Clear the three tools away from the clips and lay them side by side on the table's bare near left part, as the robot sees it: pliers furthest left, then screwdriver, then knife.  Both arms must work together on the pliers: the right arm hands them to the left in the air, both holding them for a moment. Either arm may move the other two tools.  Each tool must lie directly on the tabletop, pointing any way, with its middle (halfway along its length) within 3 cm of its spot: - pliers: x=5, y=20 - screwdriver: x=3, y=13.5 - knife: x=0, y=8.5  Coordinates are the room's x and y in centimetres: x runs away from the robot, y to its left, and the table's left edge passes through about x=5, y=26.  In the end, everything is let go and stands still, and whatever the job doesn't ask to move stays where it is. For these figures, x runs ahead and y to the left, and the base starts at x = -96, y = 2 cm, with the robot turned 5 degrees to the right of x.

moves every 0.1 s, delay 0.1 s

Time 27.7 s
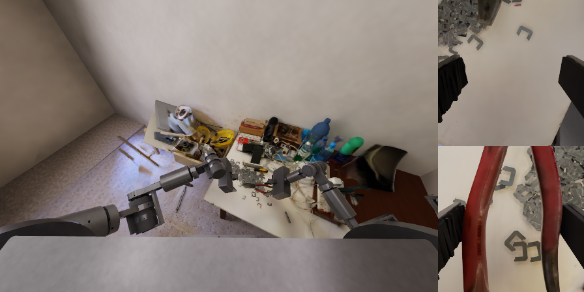C551 R566722340459591510524500597063e638671266 L521709342542591498497499400064e420647300 E500550

R462498498500489500490 Le495496510
R468498499500491500490 Le493496512
R473498500500492500490 L498501502
R481499500500494500490
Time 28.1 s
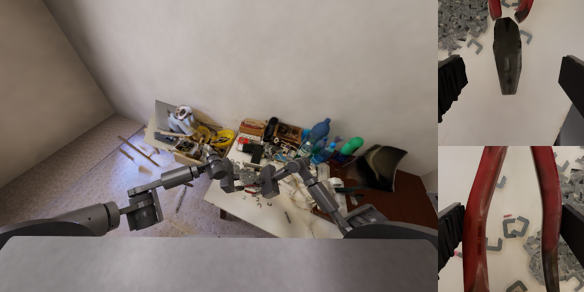C551 R550721340458591503509500600063e628671274 L522709341542591498497499400064e420645303 E500550

R487499499500496501490
R494500500
Le497498507
Le497498506
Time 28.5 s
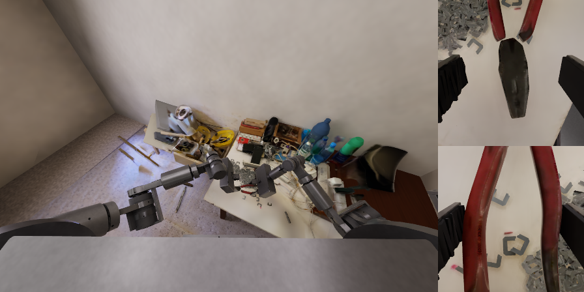C551 R546721340458591501504500600063e625671276 L522709341542591498497499400064e420645303 E500550

hold
hold
hold
hold
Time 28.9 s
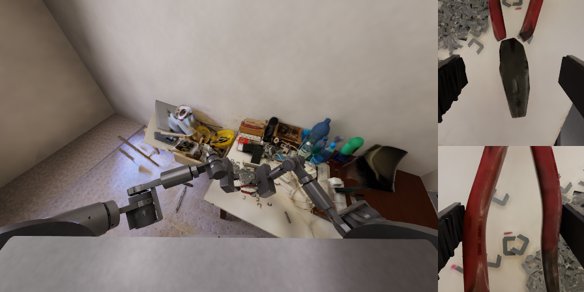C551 R546721340458591501504500600063e625671276 L522709342542591498497499400064e419645304 E500550

hold
hold
hold
L504508500
L507515499
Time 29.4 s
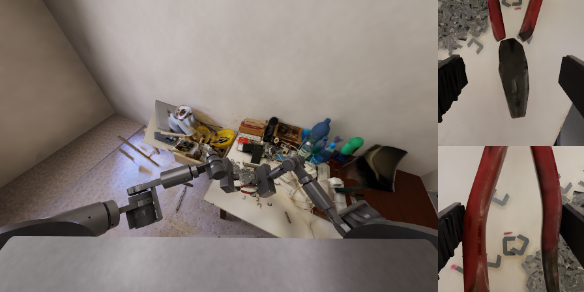C551 R546721340458591501504500600063e625671276 L523709342542591498497499400064e419645304 E500550

L506519498
L505524499
L503520499e503497502
L501515499e500498504
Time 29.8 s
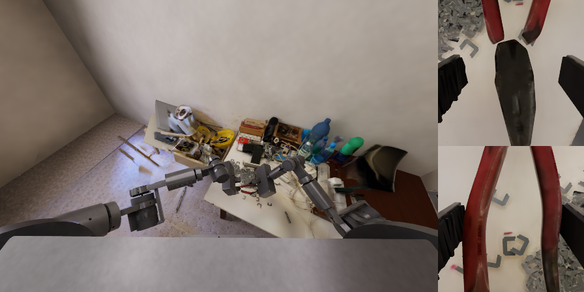C551 R546721340458591501504500600063e625671276 L525718341542591498497499400064e423644302 E500550

L498509501501501501460
L499502500501501500460
L500500500500500500462
L500501500500500500470
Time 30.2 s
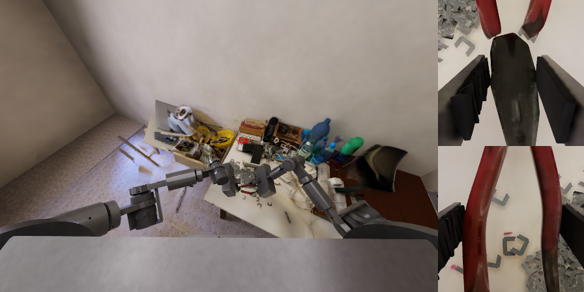C551 R546721340458591501504500600063e625671276 L525721341542591498496500400031e422643303 E500550

L501500500500500500470
L500500499500500500470
hold
hold
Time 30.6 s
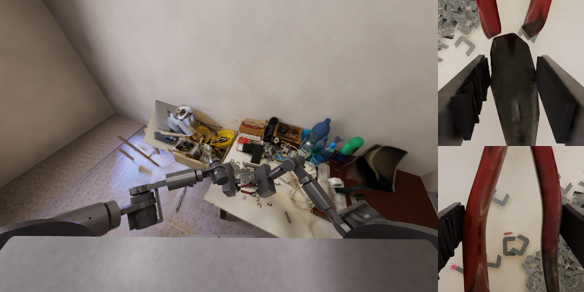C551 R546721340458591501504500600063e625671276 L525721341542591498496500400031e422643303 E500550

hold
hold
R500500500500500500517
R500500500500500500517
R500501500500500500509
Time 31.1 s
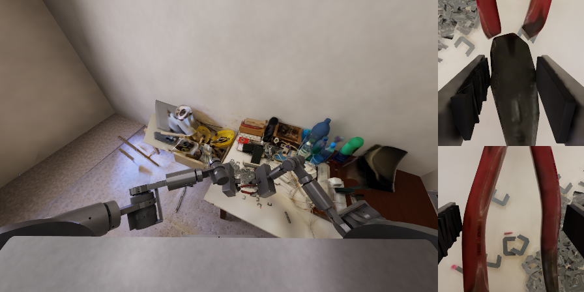C551 R546721340458591501504500600070e625671276 L525721341542591498496500400031e422643303 E500550

hold
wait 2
R503493499
R505486499
R511481504
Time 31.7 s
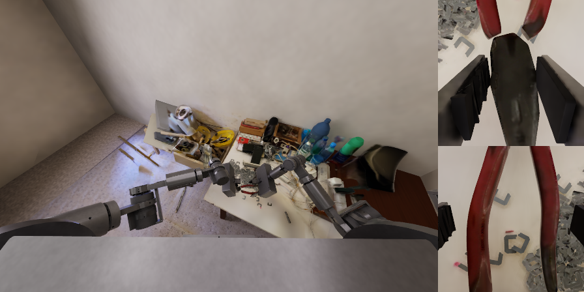C551 R546718340458591501503500600081e625670277 L525721341542591498496500400031e422643303 E500550

R516476508
R521488521500502496462 L497501501500497500490e493501506
R524500533500504493462 L493502501500493500490e487505505
R526508540500504493487 L487503503500489500490
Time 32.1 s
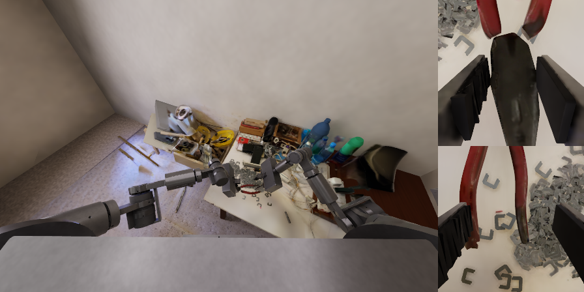C551 R554712346461592502505501600051e627668283 L524721341542591500500499400031e420644304 E500550

R528515546500504493500 L485504502499486500490
R529516547499504493500 L481505502499482500490
R528515546499504493500 L478505503500479500490
R525513541500504493500 L474506503500476500490
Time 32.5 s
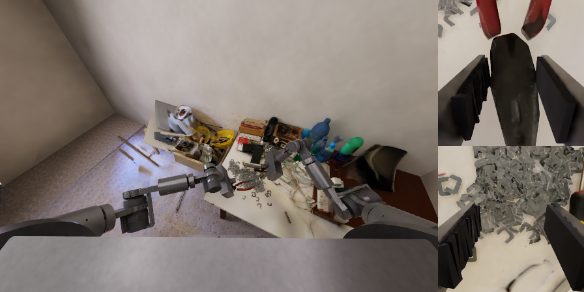C551 R567718365472596502512501599044e627663295 L517722343541591510525499403031e412651301 E500550

R522511536500503494500 L472506502500473500490
R517510529499502495500 L471506502499472500490
R514508524499502496500 L470506502499472500490
R510505518500502497500 L473506502500473500490
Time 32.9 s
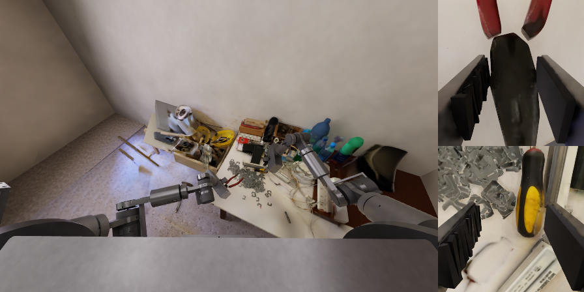C551 R576723378480598502516501599044e625658304 L506723345534591524559499419031e406658294 E500550

R507504512 L477506501500474500490
R504502506 L483506500499477500490
L489506500499481500490
L489513501500490500490
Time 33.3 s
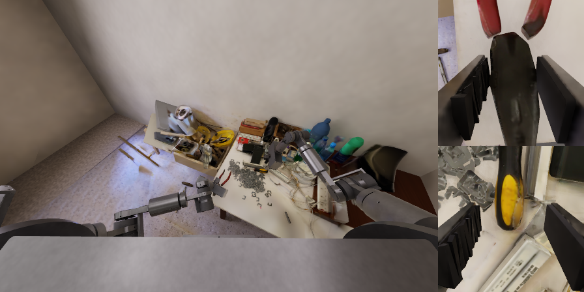C551 R579724384483598503518500598044e624655308 L495726346521591536587499452031e405662285 E500550

L488521500
L492523500e490503503
L498522500e496500504
L499516501
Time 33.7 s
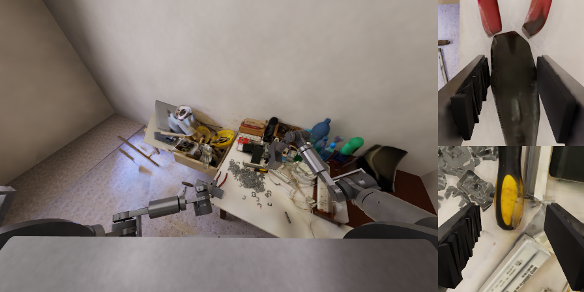C551 R579724384483598503518500598044e624655308 L491733346519591537590499456031e404663284 E500550

L499512500
L500507500500500500520
L500502500500500500520
L500500500500500500511
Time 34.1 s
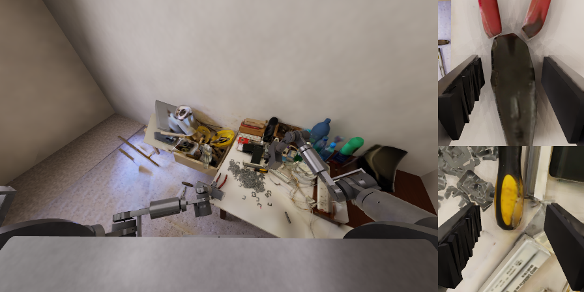C551 R579724384483598503518500598044e624655308 L491738347519591537590499456045e404662284 E500550

hold
hold
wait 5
R502508498500501498500 L500492500
R505515497499501496500 L500484500
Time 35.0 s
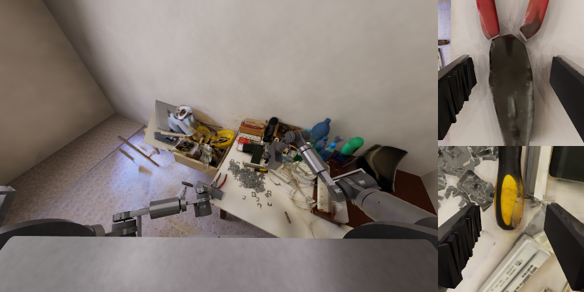C551 R580725384484599503518500598044e624655308 L491737346519591537590499456051e404663284 E500550

R505520496499501497500 L495475500
R504523497500501497500 L490467500
R502523497 L472472500
R500522498 L455478500
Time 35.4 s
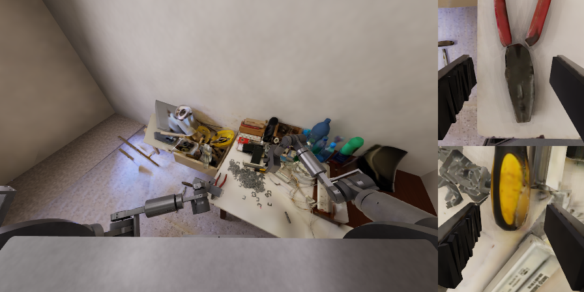C551 R582734383488599503519500598044e623656307 L487726346519591537590500456051e399664285 E500550

R500517499 L448484500
R500512499 L446488499
R500506499 L452491499
R500502499 L460493500
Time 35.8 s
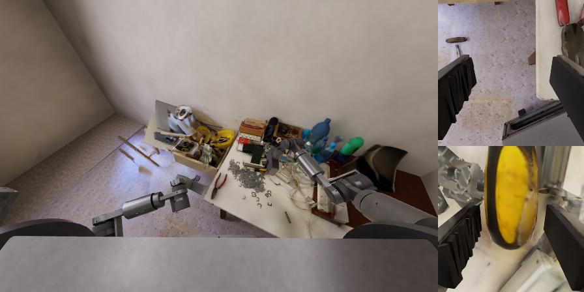C551 R581740383488599502519500598044e622656307 L465718346519591537590499456051e381668283 E500550

L470495500e478504490
L478497500e485503490
R500501500500501500460 L489499499
R500501500500501500460 L498500500
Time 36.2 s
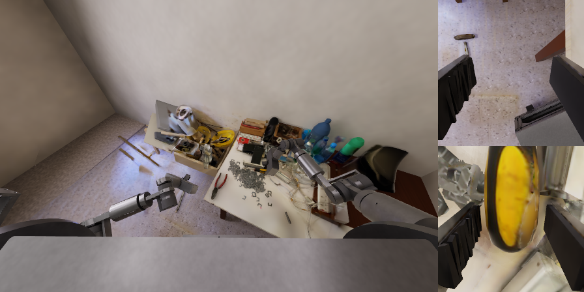C551 R582740382489599502519500598038e622656307 L453716347519591537590499456051e372669280 E500550

R500501500500500500468
R500501500500500500468
R500500500500500500468
R500493500
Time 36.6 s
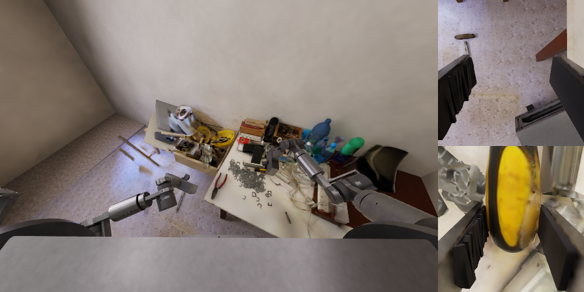C551 R582740382489599502519500598033e622656307 L453716347519591537590499456051e371669280 E500550

R500487500
R500480501
R500475501
R500477501
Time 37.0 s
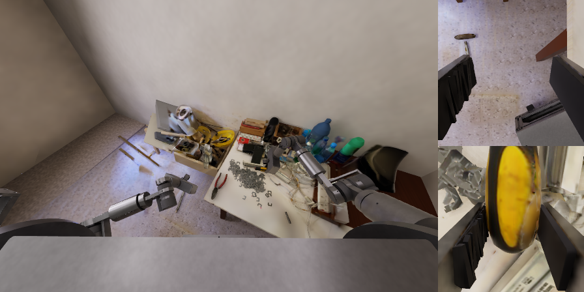C551 R581733382489599502519500598033e623656307 L453716347519591537590499456051e371669280 E500550

R500480501
R500489501
R500498501
hold
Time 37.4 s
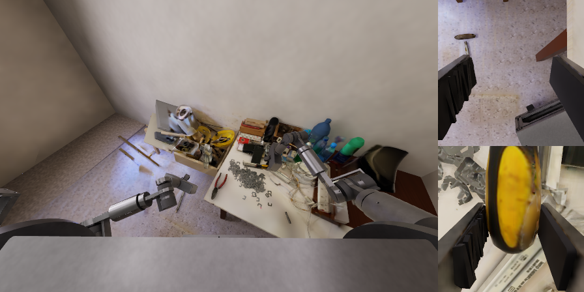C551 R582727382489599502519500598033e624656307 L453716347519591537590499456051e371669280 E500550

hold
R496501498500503500490
R492500495500505500490
R487500491500508500490
R483501488500511500490
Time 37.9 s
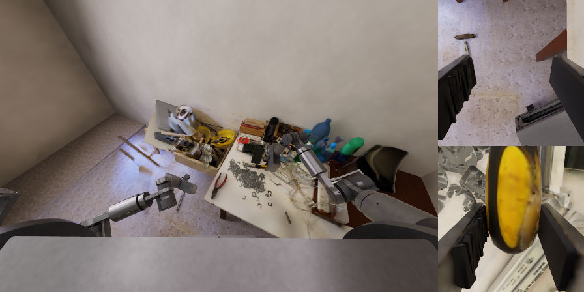C551 R579726381489599503526500597033e622657306 L453716347519591537590499456051e371669280 E500550

R478501484500514501490
R474500482500516501490
R469500478499519500490
R466500476499522500490
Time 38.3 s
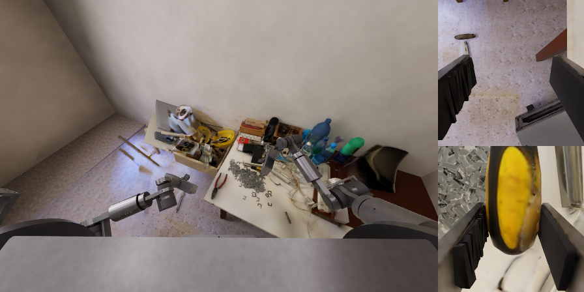C551 R569726374490599506549500587033e616660300 L453716347519591537590499456051e371669280 E500550

R463500475500522500490
R463500474500522500490
R463500474500522501490
R463500474500522501490
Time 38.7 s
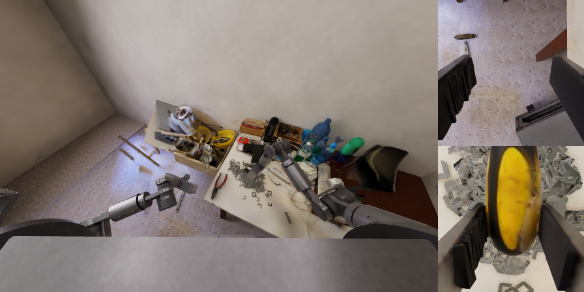C551 R554726363492599509576500565033e604664292 L453716347519591537590499456051e371669280 E500550

R463500474500522500490
R462500474500523500490
R463499474500523501490
R462499474500522501490
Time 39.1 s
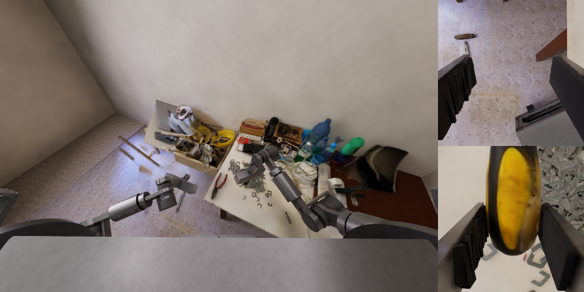C551 R540726354496599511593500537033e592664284 L453716347519591537590499456051e371669280 E500550

R462500474499522500490
R463499473499522500490
R463499474500522500490
R463499474500522501490
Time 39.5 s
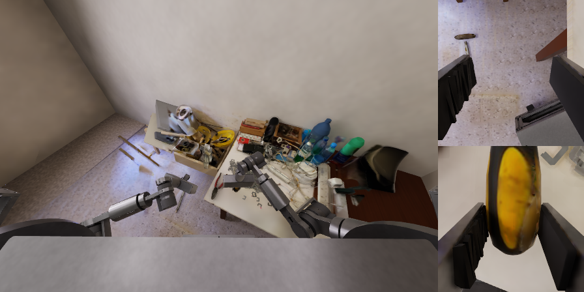C551 R524725343500599512600500501033e577661276 L453716347519591537590499456051e371669280 E500550

R466499476500521501490
R470500479500520500490
R476502483500517500490e486491501
R482504487500513500490e493495505
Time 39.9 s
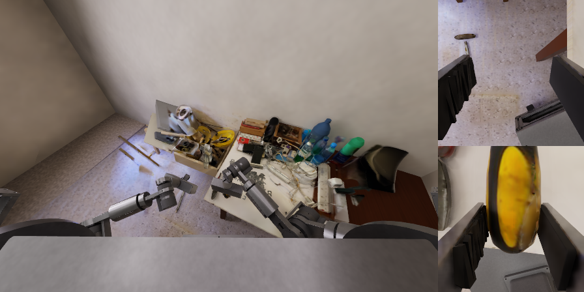C551 R508726332504599511593501464033e564655270 L453716347519591537590499456051e371669280 E500550

R489514493500506500490
R490522494
R496522496
R500520499
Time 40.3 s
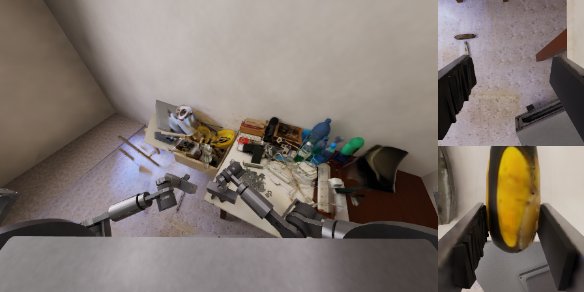C551 R503731329504599511590501456033e562654271 L453716347519591537590499456051e371669280 E500550

R500516500
R500512500e505502509
R500506500500500500514e505502508
R502502502501500499514
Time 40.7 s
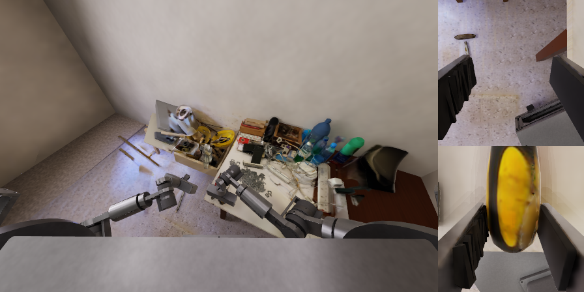C551 R502738328504599510590501456035e563654273 L453716347519591537590499456051e371669280 E500550

R500501500500500500507
hold
hold
hold
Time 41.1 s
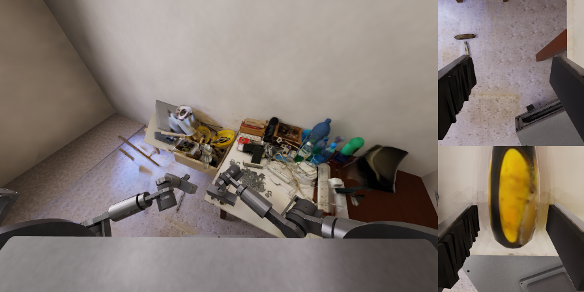C551 R502739328504599511590501456047e564654274 L453716347519591537590499456051e371669280 E500550

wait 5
R500492500
R500485500
R504478499
R508472498
R515480497500493500532
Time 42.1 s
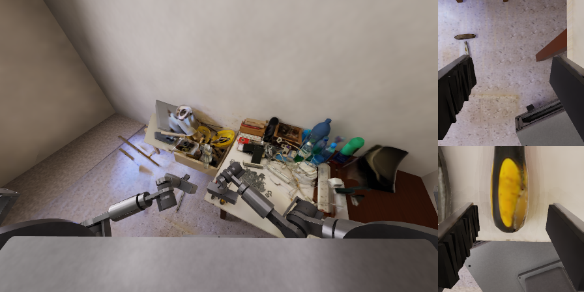C551 R504730328504599510590501457047e565656273 L453716347519591537590499456051e371669280 E500550

R521487496500485499532e525516502
R529495494499479499509e534520504
R535500494499475499500
R539502492499476498500
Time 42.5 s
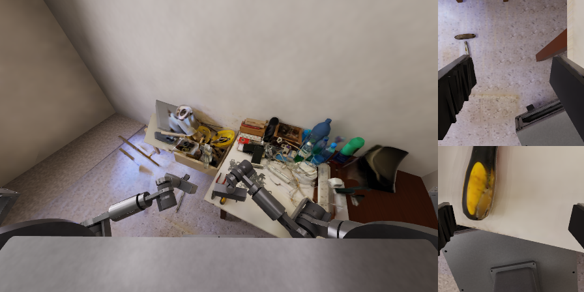C551 R514725326502599510598500482079e576662272 L453716347519591537590499456051e371669280 E500550

R541503492499476498500
R541503492499476499500
R541503491499476499500
R542502492499476499500
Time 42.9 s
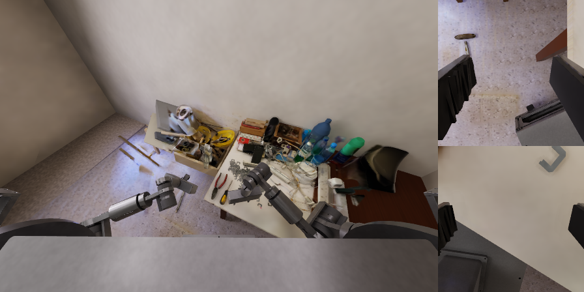C551 R529725322500600509599498516079e592669270 L453716347519591537590499456051e371669280 E500550

R542503492499476498500
R542503492499476498500
R541502492499476499500
R542502491499476499500
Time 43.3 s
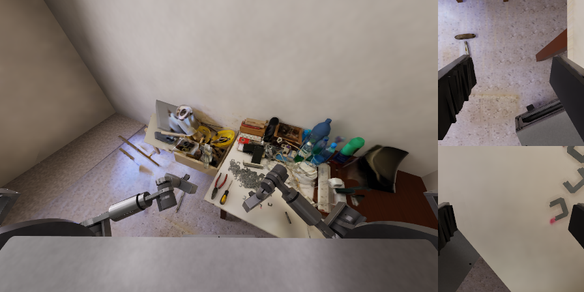C551 R547726318499600507585497553079e612672271 L453716347519591537590499456051e371669280 E500550

R542502491499476498500
R542503492499476498500e542497498
R541503492499476498500
R541502491498476498500
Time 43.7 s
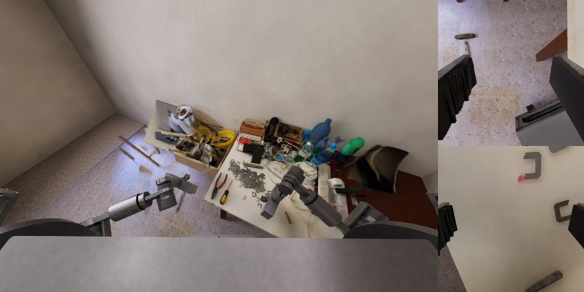C551 R567726313498600504554497584079e634671270 L453716347519591537590499456051e371669280 E500550

R542502492498476499500
R541502492499477499500
R541502492499478498500
R536502493499480498500
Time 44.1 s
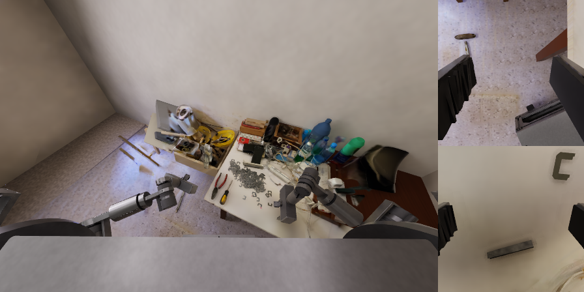C551 R584726309499600501519499598079e653666270 L453716347519591537590499456051e371669280 E500550

R531502494499483499500
R524501495500486499500
R520501496500489499500
R514501497499492499500
